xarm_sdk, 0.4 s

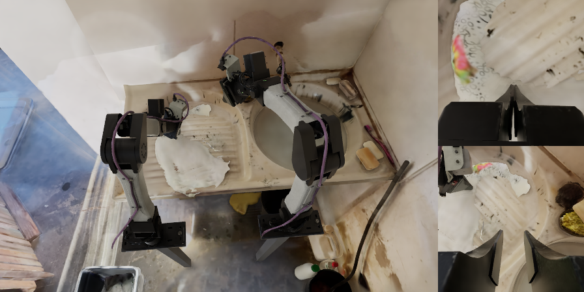R 432 -58 187, 57 57 -59, 71 -71 0, 31. L 430 151 -13, 55 -41 -73, -58 -81 1, 0. Camera -184 13 894, 50 -3 -86, -8 -100 -2
right.set_servo_cartesian([431.9, -57.7, 186.6, -179.9, -54.1, 45.0])
right.set_gripper_position(298)
left.set_servo_cartesian([430.5, 151.1, -13.5, 179.1, -43.2, -35.0])
left.set_gripper_position(0)

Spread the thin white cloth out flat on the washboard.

right.set_gripper_position(299)
left.set_servo_cartesian([419.5, 153.2, -28.0, 179.0, -41.0, -34.4])
